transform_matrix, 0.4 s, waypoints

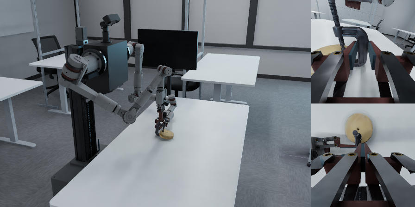R 381 -30 132, 1 0 -100, 0 -100 0, 0. L 355 -9 61, -2 -99 -12, -98 0 19, 21. Camera 954 -1671 865, -33 88 -34, 94 35 0
right matrix: 1.000 0.004 0.010 0.381 0.004 -1.000 -0.002 -0.030 0.010 0.002 -1.000 0.132; gripper: 0.000
left matrix: 0.188 -0.982 -0.024 0.355 -0.118 0.002 -0.993 -0.009 0.975 0.189 -0.115 0.061; gripper: 0.021

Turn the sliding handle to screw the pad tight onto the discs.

right matrix: 1.000 0.003 0.000 0.379 0.003 -1.000 -0.010 -0.013 0.000 0.010 -1.000 0.131
left matrix: 0.196 -0.980 -0.030 0.355 -0.150 0.000 -0.989 -0.008 0.969 0.198 -0.147 0.059; gripper: 0.000
